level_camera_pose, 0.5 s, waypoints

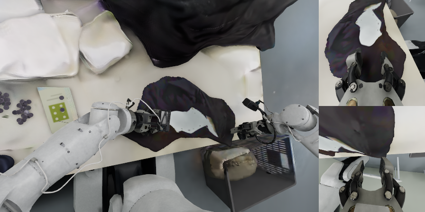R 586 656 -127, -30 91 -30, 93 21 -29, 46. L 232 671 -68, 86 50 -8, -9 0 -100, 49. Camera 717, 33 94 -1, 94 -33 0
R647664218470591470593521471046 L558668233586550492491500400049

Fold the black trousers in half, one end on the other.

R653666215470591471593521470046 L558668233586550492491500400050
